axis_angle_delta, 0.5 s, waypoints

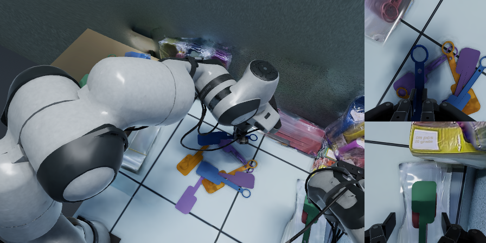R 422 -368 92, 9 8 -99, 7 -100 -7, 73. L 513 -39 128, -1 -1 -100, -88 -47 2, 14. Camera 84 -38 954, 43 20 -88, 43 -90 0

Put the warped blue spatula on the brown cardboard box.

right position: 0.2 1.5 -0.2; rotation: -0.05 0.40 -0.91 0.9; gripper: 3.8
left position: 0.2 2.3 1.1; rotation: -0.01 -0.13 0.99 2.6; gripper: 0.0
